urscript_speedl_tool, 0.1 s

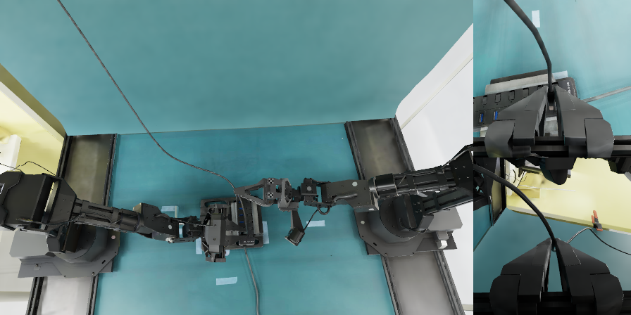R 3 654 221, -100 6 7, -7 -98 -20, 3. L 16 823 154, 85 52 5, -5 17 -98, 7. Camera 917, 0 90 43, 100 0 0

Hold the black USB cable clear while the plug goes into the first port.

speedl(in_tool([0.004, -0.010, 0.005, 0.01, 0.01, 0.04]), a=5) # right
rq_move(255) # right
speedl(in_tool([-0.027, 0.004, 0.012, 0.01, 0.05, -0.01]), a=5) # left
rq_move(255) # left
